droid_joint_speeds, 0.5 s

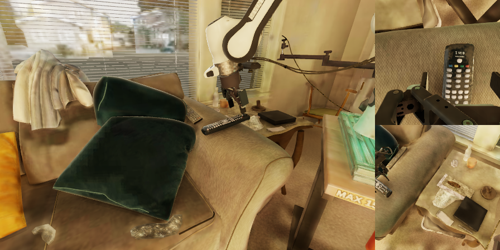R joints 56 31 -42 -129 11 135 -47, 455 65 197, -23 -25 -94, -80 59 3, 83. Camera 224 786 462, 51 -75 -42, -83 -56 0

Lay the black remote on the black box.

[0.00, 0.17, 0.07, 0.32, 0.01, -0.27, 0.10, 0.04]
